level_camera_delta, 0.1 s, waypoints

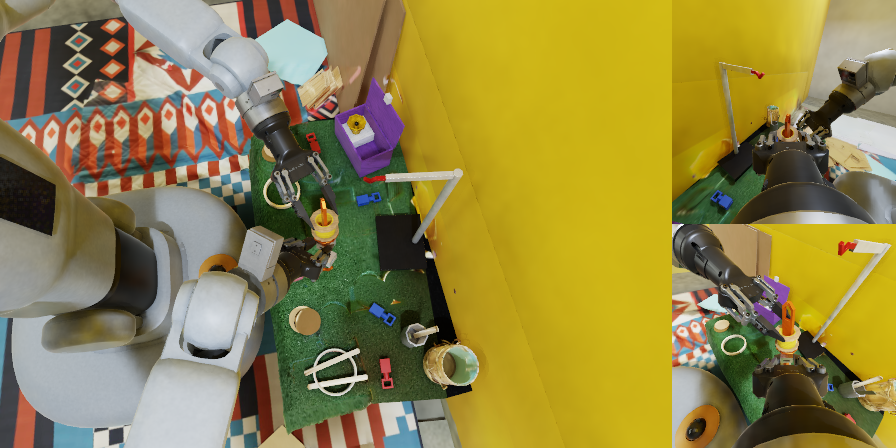R -23 698 216, 42 74 52, 86 -15 -48, 28. L -23 631 244, 48 38 -79, -82 -12 -56, 50. Camera 848, 0 94 35, 100 0 0

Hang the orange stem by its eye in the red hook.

R500500499500500500487 L500499500499500500515
